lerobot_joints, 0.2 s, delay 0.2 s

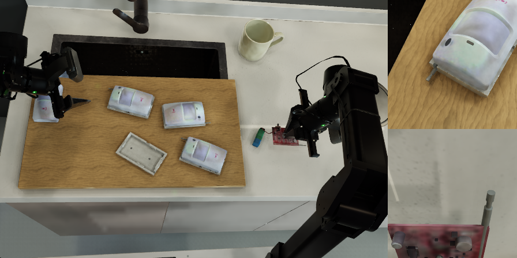R joints -20 105 90 -77 -14 74, 331 -364 69, 1 26 -97, -100 4 1, 12. L joints -4 114 90 -41 45 62, 447 150 81, 23 -73 -65, -96 -27 -4, 69. Camera -5 -6 862, 40 -14 -91, -5 -99 12
{"right_j1.pos": -20.1, "right_j2.pos": 105.4, "right_j3.pos": 90.3, "right_j4.pos": -77.4, "right_j5.pos": -14.2, "right_j6.pos": 73.8, "right_grip.pos": 13, "left_j1.pos": -3.6, "left_j2.pos": 114.4, "left_j3.pos": 89.7, "left_j4.pos": -40.9, "left_j5.pos": 44.9, "left_j6.pos": 61.7, "left_grip.pos": 79}

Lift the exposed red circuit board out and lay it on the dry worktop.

{"right_j1.pos": -25.2, "right_j2.pos": 108.6, "right_j3.pos": 88.8, "right_j4.pos": -73.7, "right_j5.pos": -13.8, "right_j6.pos": 68.3, "right_grip.pos": 0, "left_j1.pos": -4.3, "left_j2.pos": 122.2, "left_j3.pos": 103.0, "left_j4.pos": -55.2, "left_j5.pos": 49.5, "left_j6.pos": 77.7, "left_grip.pos": 79}
